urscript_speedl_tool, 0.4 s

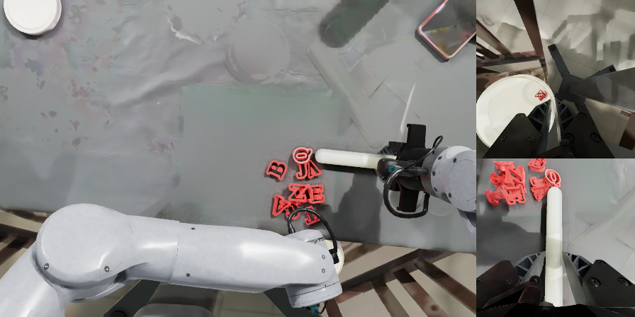R 218 794 -77, -32 95 2, 9 1 100, 26. L 75 860 -289, 4 95 -31, -95 -6 -31, 5. Camera 819, -5 99 -9, 100 5 0

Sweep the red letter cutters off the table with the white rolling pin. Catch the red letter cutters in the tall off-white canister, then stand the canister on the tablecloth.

speedl(in_tool([0.019, -0.042, 0.007, 0.00, 0.00, 0.00]), a=5) # right
rq_move(255) # right
speedl(in_tool([0.000, 0.000, 0.000, 0.00, 0.00, 0.01]), a=5) # left
rq_move(255) # left
